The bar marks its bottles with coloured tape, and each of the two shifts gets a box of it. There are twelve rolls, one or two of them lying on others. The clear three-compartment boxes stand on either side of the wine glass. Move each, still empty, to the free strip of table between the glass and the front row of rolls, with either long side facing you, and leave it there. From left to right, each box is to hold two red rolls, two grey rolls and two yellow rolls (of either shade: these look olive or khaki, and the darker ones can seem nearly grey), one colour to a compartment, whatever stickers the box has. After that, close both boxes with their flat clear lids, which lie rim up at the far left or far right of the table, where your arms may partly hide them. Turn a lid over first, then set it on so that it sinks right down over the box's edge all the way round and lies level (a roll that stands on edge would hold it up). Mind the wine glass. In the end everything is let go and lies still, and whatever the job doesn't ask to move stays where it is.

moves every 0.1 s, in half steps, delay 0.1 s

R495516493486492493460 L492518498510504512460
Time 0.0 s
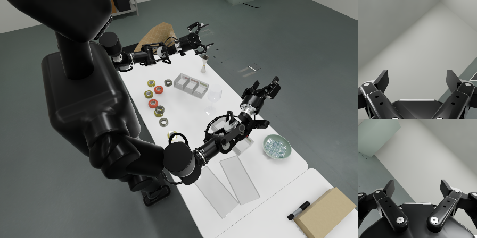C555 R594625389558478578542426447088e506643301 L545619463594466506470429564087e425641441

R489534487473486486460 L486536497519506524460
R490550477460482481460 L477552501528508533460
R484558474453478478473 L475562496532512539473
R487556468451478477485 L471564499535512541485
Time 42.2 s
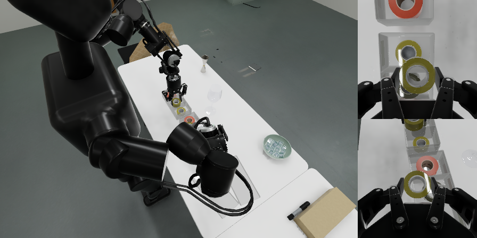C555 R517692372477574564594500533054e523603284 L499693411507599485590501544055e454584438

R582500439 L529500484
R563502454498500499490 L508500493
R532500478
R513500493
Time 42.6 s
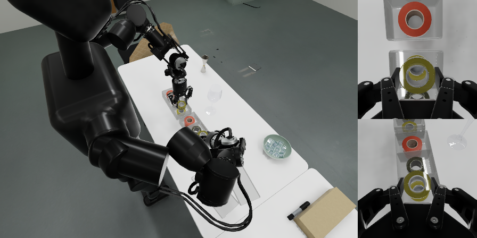C555 R531692360477574563594500534054e522603279 L505693407507599485590500544055e458586433

hold
hold
R498514504 L501516503
R498530504 L502534501
R497540501 L500542500
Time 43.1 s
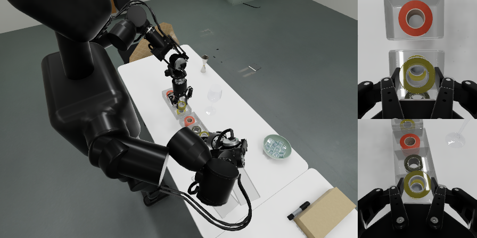C555 R532694360477574563594500534054e522604280 L505695407507599485590500545055e459588433

R497542501 L498542499
R497532501 L499534502
R497524501 L500524500
R499512502503498499514e504500518 L502512501500502500514
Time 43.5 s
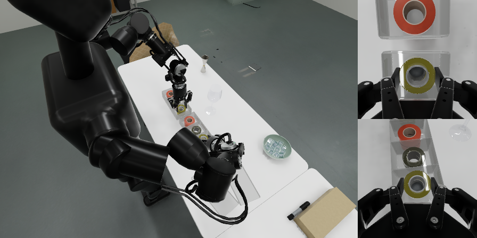C555 R532701360477574563594500534054e522608283 L505702407507599485589501545055e460593432

R500506500501498498508e505492516 L500506500500502500508
R507478504499498497506 L504480502500502500505
R509454509 L505458503
R508430506 L507430504
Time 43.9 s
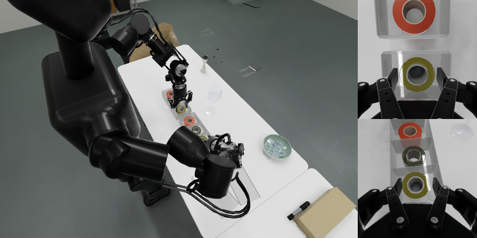C555 R532700360476574563594500535062e523606284 L505701407506599485590501544062e459592432

R504416505 L504414502
R501448455492494494500 L466422530496498495500
R499484407481490488500 L428438560492494494500
R498514379476488485460 L405454579489492494478
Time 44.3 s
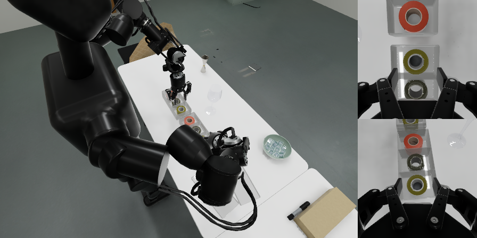C555 R531690354476578559592499538062e521597278 L500686411508598483589501545062e452581438

R499520382478488486460 L403460578488494494478
R497526381477488488471 L400464579489494494486
R499526382477488488490e483470473 L403464578489494494500
R498526384478488486500e483470477 L425472562489494494500
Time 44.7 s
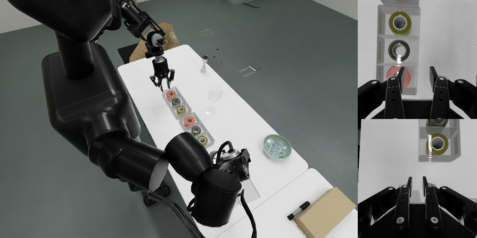C555 R530696328480589541588499547022e518591269 L480679428512596476588501548041e431572452

R499524385478486486500 L443478549491494495500
R498524386478488486500 L472488524
R498526386478488486500 L492496507
R497520410482490491500 Le514486491
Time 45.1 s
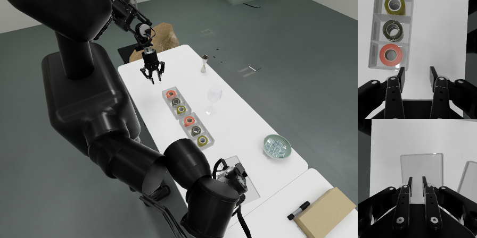C555 R530702303486596523583499556021e514587264 L470675436515595471586502551041e416570456

R499514434486494493500 Le515484488
R500508466493498496500
R498502490e502494505
Re504494509
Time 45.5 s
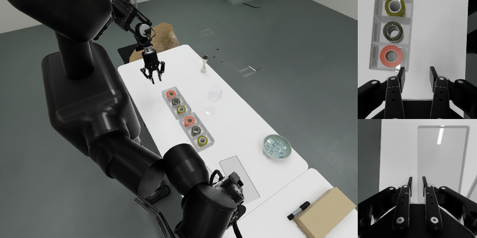C555 R529705291489598514581501559021e512587261 L470675436516594471586501550041e418568455

R504498505
R503498506
R503498504
hold
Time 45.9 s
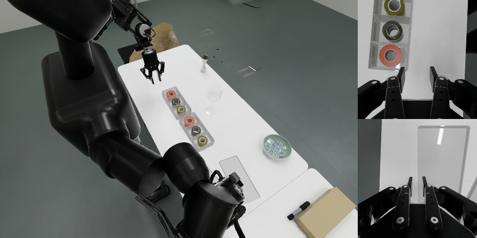C555 R529704291489598515581500559021e513586262 L470675436515595471586501551041e418568455

hold
hold
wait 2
R502514501 L529486479490494497500
R502528501 L555474459481490493500
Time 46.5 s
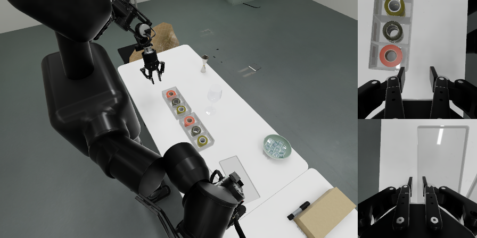C555 R530705292489598515581500559021e513586262 L471674435516594470586502551041e418568455

R499528497 L580464442475488487500
R496522498 L589460434471486487500
R498512499500498500478 L593458429469486486500
R498506499500498500478 L593458429470484484500
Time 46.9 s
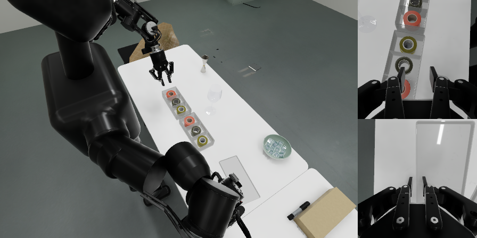C555 R530709292489598515581500559016e515589264 L488666422528585455580505559041e423570454

R500502500500500500490e505496512 L593458429470484484500
Re507494513 L592458428469484486500
L592458431469484486500
L593458429469484486500
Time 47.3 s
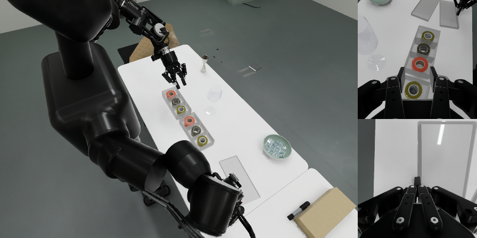C555 R530709292489598515580500559002e515588265 L508657407543569442573511567041e431575453

R503468506502500496499 L593458429469484486500
R507434513505498494499 L592458428469486486500e539554494
R527420552518492478499 L592458428469486486500e541560490
R543424586529488461499 L592458428466484487500
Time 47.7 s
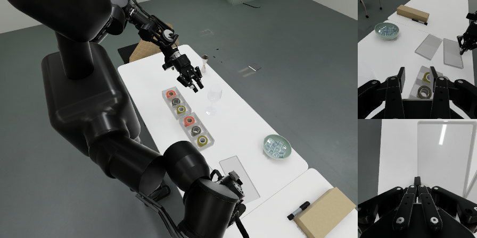C555 R531702294492598517579495561002e512584262 L527647393557549434567519572041e440583451

R546434603534484457499 L573468443474486489500
R545444605534484457499e482494482 L554478458481490493500
R541448603533484459499 L528488481491496495500
R538450599532484460499 L508498493
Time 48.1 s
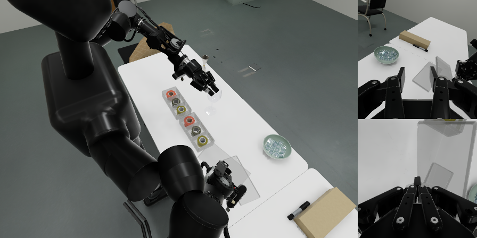C555 R540689314519590540564458564002e507581256 L541640382566533432562527573041e447590447

R538452596531484458499
R533456596530484459499
R530458597529482461499
R533458596530482459499
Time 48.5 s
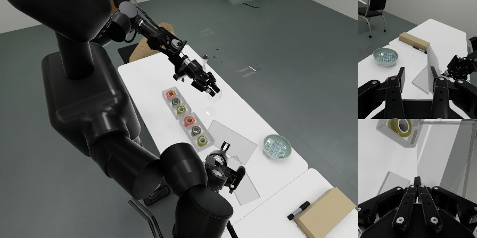C555 R549677335538568563538426556001e510583260 L542640382566533432562527573041e447591447

R537460594530482459499
R534462595529482461499
R526472575523488469499e523556525
R518482557517490477499e511554510 Le495508504
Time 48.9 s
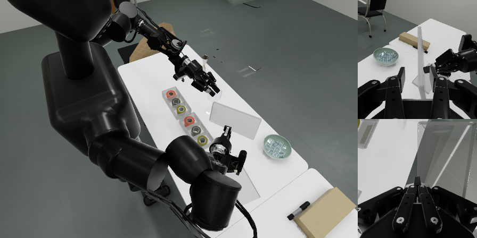C555 R557666355545539580506409540001e517590268 L542640382566533432562527573041e447591447

R511498522507498490499 Le495508504
R504506502
R501504498
hold
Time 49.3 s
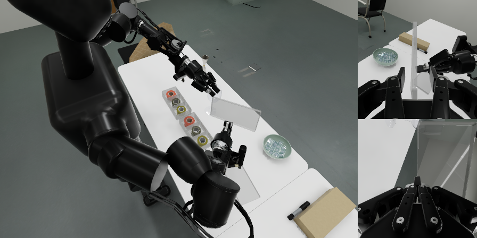C555 R559665360546531583499407536001e518596269 L542640382566532432563527573041e447592447

hold
hold
hold
hold
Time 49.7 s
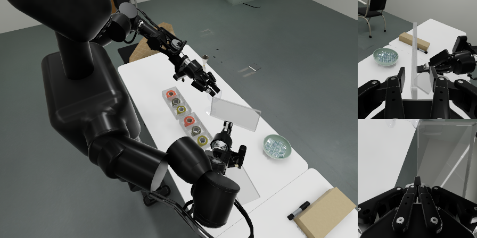C555 R559665360546531583499407536001e518596269 L542640382566533432562527573041e448592447

L517508484
L535516468
L536518460
L532518465
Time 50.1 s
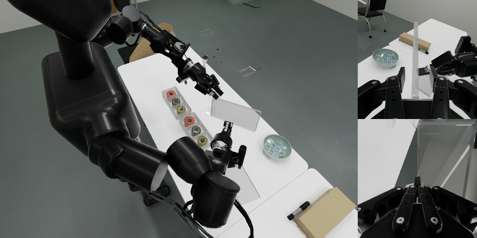C555 R559665360546531583499407536001e518597269 L546642378566533432562526574041e451594444

L524512472
L516508479
L508504489499498502460
L503502495499500502460
